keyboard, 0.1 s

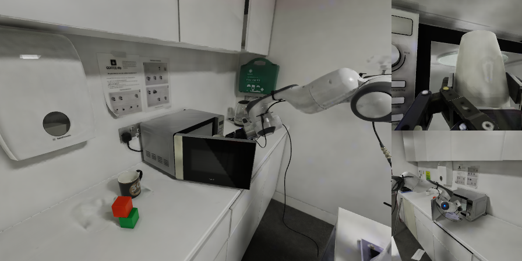R 138 425 893, -85 48 21, -24 0 -97, 67. Camera 549, 0 36 93, 100 0 0

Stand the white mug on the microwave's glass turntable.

> a4 s2 x40
